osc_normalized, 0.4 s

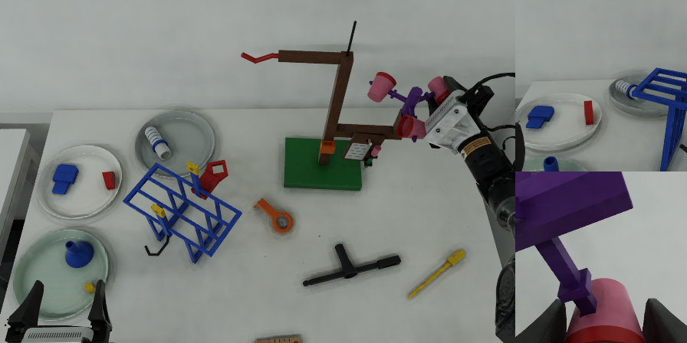R 539 -340 244, 98 20 -8, 15 -36 92, 41. L 185 298 199, 100 1 -8, 1 -100 -2, 89. Camera -12 5 912, 50 0 -87, 0 -100 0

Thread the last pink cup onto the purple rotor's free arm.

[-0.024, 0.055, 0.012, 0.007, -0.002, 0.012, 0.36, 0.000, 0.000, 0.000, 0.000, 0.000, 0.000, -1.00]
